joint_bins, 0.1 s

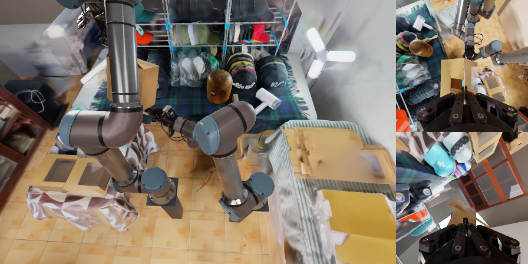R joints 126 -64 124 -246 -60 33, 326 321 306, 40 91 8, -81 31 49, 1. L joints 90 -86 39 -43 -90 -68, 400 379 592, 0 1 -100, -93 37 0, 3. Camera -280 6 1073, 53 5 -85, 5 -100 -3

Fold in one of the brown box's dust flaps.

128 128 128 128 128 128 1 128 128 128 128 128 128 0
